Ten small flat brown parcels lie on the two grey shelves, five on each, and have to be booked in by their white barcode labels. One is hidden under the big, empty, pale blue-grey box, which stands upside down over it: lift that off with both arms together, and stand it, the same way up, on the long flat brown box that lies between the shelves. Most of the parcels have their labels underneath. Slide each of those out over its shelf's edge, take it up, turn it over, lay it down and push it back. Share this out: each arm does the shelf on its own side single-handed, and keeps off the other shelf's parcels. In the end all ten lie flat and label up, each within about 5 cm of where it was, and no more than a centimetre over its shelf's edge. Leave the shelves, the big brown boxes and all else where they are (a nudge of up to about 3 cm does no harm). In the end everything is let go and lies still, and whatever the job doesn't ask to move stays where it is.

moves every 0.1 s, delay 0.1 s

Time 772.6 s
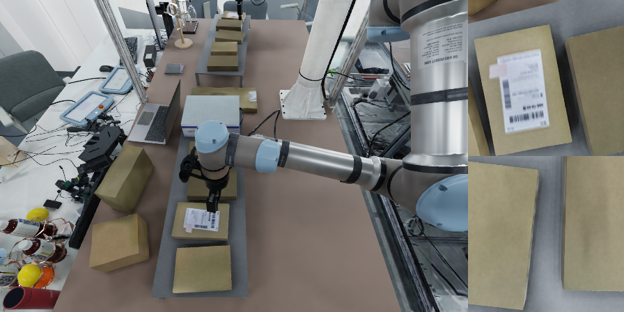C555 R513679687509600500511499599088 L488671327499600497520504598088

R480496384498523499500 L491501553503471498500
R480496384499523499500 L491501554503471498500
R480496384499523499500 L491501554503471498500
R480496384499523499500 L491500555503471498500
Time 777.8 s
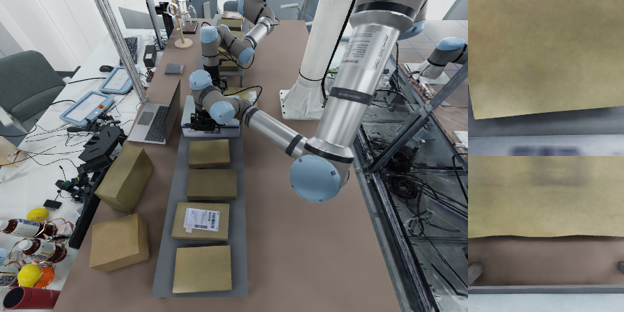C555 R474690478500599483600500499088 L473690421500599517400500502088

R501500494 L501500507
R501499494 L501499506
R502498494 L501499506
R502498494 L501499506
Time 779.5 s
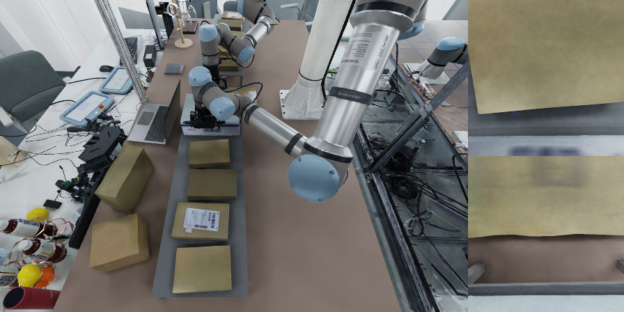C555 R474686478500599484600500498088 L473685421500599516400500501088

R506451521 L506452531
R509463536 L509464547
R513477554 L513477565
R515487568 L516487579
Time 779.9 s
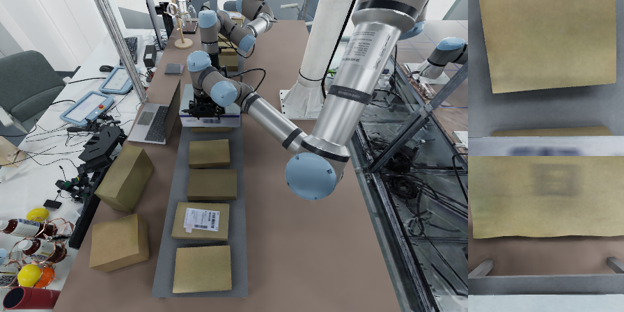C555 R475674482500599484600500498088 L474674426500599516400500501088

R516493577 L517493588
R517496581 L519496592
R518497583 L519497594
R518498584 L520497595502500500500
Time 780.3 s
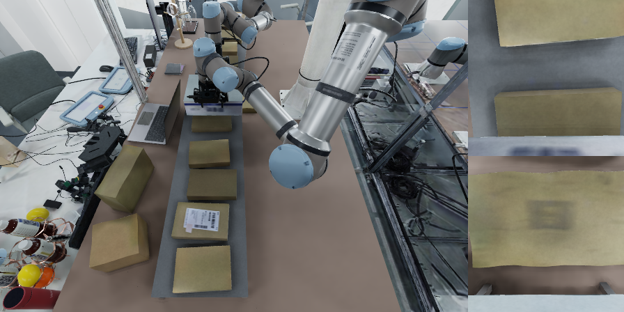C555 R478673500500599484600500498088 L477673444500599516400500501088

R518498585 L520498596
R518498585499499500500 L520499596
R518500584 L520501595
R518502582 L520503593
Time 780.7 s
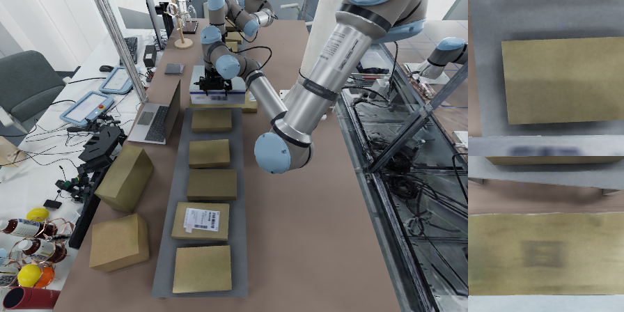C555 R482673521500599484600500498088 L481673465500599516400500501088

R516515570 L517516581
R513527558 L515528569
R509533539 L511534550
R506535523 L508536534
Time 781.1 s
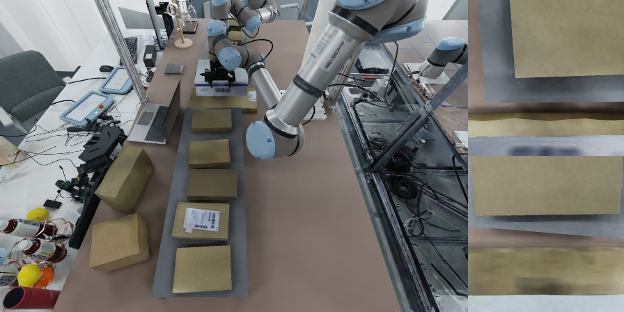C555 R485677539500599484600500499088 L485677483500599516400500500088

R504526511 L505526522
R503518503 L504516514
R502509499 L503507510
R501504497 L502502508
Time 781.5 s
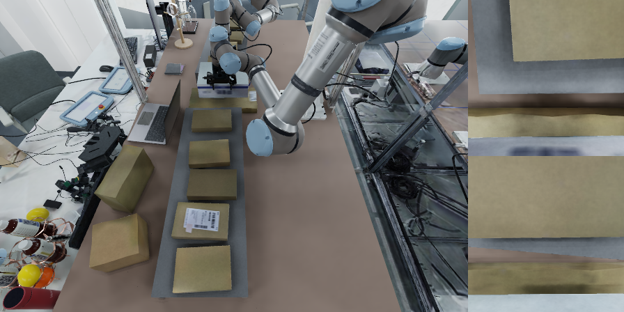C555 R486684544500599484600500499088 L486685488500599516400500500088

R501501496 L502499507
R501499496 L502498507
R501499496 L502497507
R501498496 L502497507
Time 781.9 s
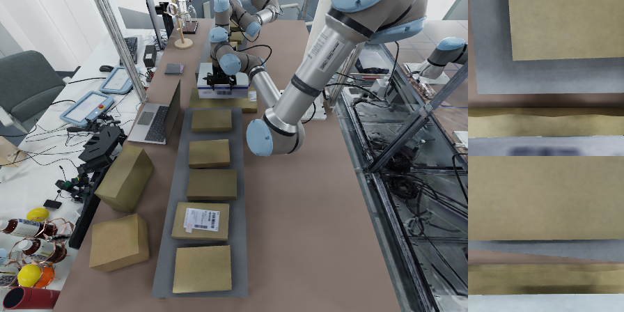C555 R486685544500599484600500499088 L486686488500599516400500500088

R501498496 L502497507
R501498496 L502496507
R501498496 L502496507
R501498496 L502496507
R501498495 L502496507
R501507496 L502506507
R502517496 L502515507
R502533496 L502531507
R502546496 L502545507
R502547495 L502547507
R502545495 L502545507
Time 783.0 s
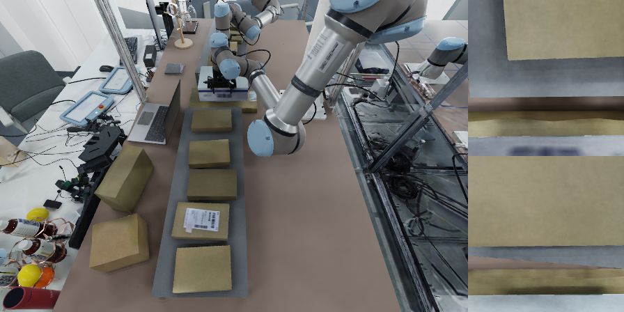C555 R486692545500599484600500499088 L486693488500599516400500500088

R502537495 L502536506
R502530495 L502529506
R502519495 L502519506
R501511495 L502511506
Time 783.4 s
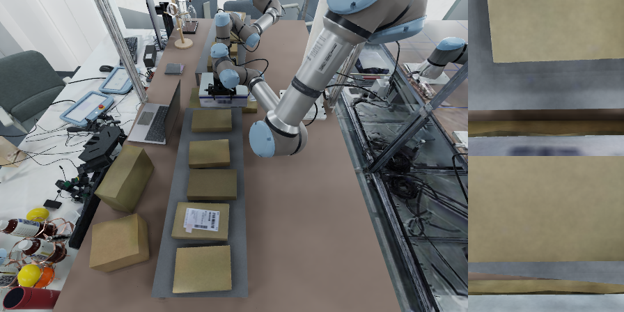C555 R486703545500599484600500499088 L486703489500599516400500500088

R501505494 L502504506
R501501494 L502501506
R501499494 L502499506
R502499494 L502498506
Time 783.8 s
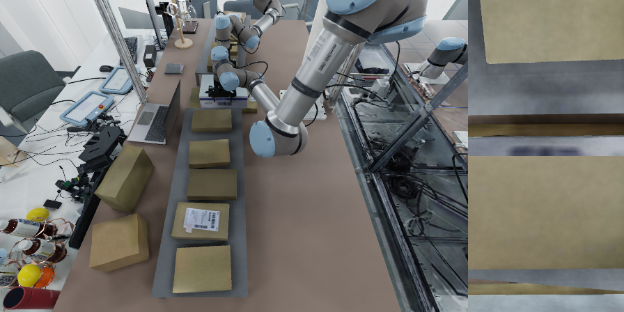C555 R486705545500599484600500499088 L486705489500599516400500500088

R502498494 L502498505
R502498494 L502498505
R502498494 L502497505
R502498494 L502497505
R502498494 L502497505
R502498494 L502497506
R502498494 L502497506
R502497499 L502496500
R502496503 L502495495
R502489506 L502484493
R501482509 L502474490
R500467511 L499457489
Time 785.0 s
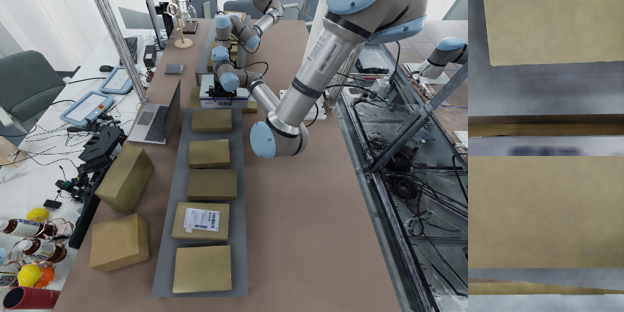C555 R487704545500599483600500499088 L487704488501599517400500501088

R498453512 L497444487500500501500
R494449514501500502460 L488446482499499504460
R490448516501500504460 L480452477498499507460
R479460524503501509460 L463468464496498512460
